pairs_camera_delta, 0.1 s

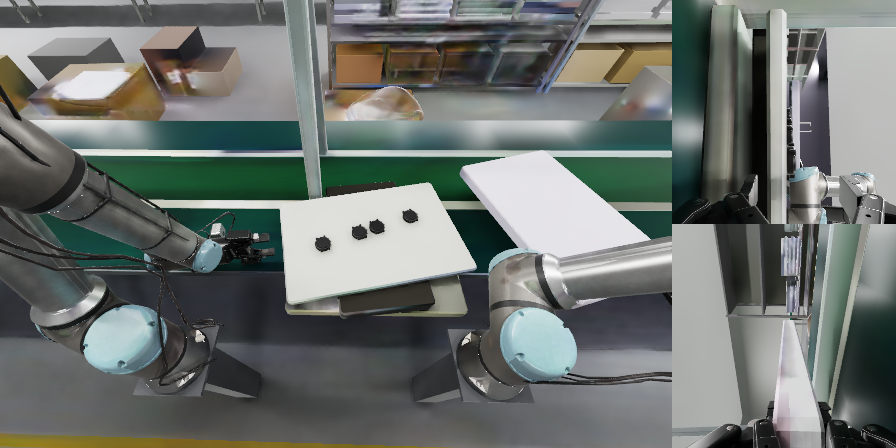R 812 100 664, -46 -71 54, 2 60 80, 33. L -187 60 757, 99 -12 6, -2 -59 -80, 70. Camera 744, -1 -60 -80

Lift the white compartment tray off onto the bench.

R: position x=+0 y=+15 z=+20 rotation rx=+0.1 ry=-0.3 rz=+0.1 grip=-33 | L: position x=+0 y=+0 z=+0 rotation rx=+0.0 ry=-0.1 rz=-0.1 grip=+1
